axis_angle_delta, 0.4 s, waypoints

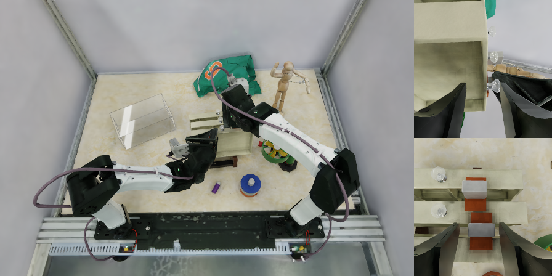R 349 -103 193, 71 8 -70, 12 -99 1, 48. L 294 -24 173, 96 -13 -24, 24 2 97, 39. Camera -165 -23 952, 50 2 -87, 0 -100 -3

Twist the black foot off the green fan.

right position: -0.7 -0.8 5.9; rotation: 0.62 -0.22 -0.75 7.6; gripper: 4.8
left position: -3.5 0.2 0.7; rotation: 0.95 -0.10 0.30 3.9; gripper: 4.0
